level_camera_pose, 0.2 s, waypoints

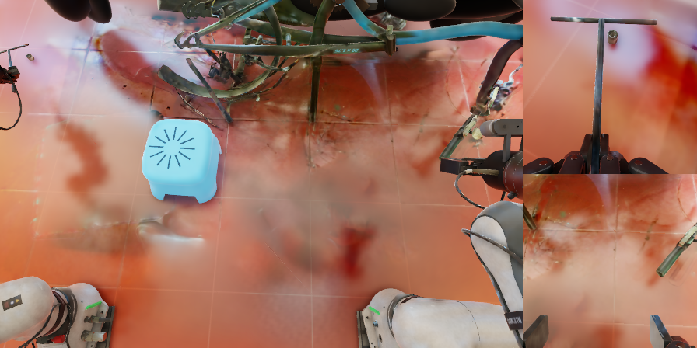R 448 651 254, 1 88 47, 100 0 -1, 89. L -879 898 664, -21 86 46, 92 1 40, 11. Camera 1034, -1 94 33, 100 1 0
R612663314501588547600500499089 L280725416479586546592501540011

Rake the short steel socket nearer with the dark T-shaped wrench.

L276726418478586547591501541000
